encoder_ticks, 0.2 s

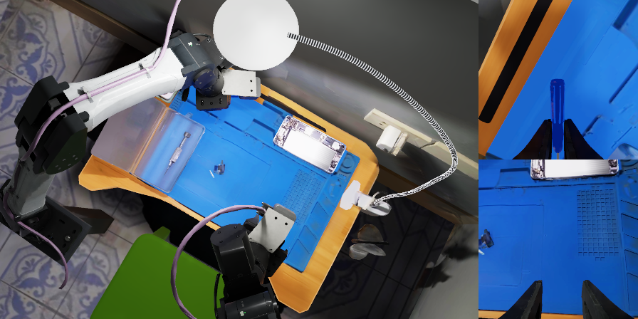R joints 50 76 47 -30 23 41, 252 -106 127, 60 12 -79, 8 -99 -9, 28. L joints -21 130 106 -56 5 33, 440 122 51, 12 -14 -98, -81 -58 -2, 8. Camera 226 -69 975, 13 8 -99, 55 -83 0
2621,2910,2578,1710,2305,2518,28,1804,3529,3252,1410,2107,2421,8

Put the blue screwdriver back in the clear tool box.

2621,2910,2578,1710,2305,2518,27,1795,3440,3215,1364,2104,2319,0
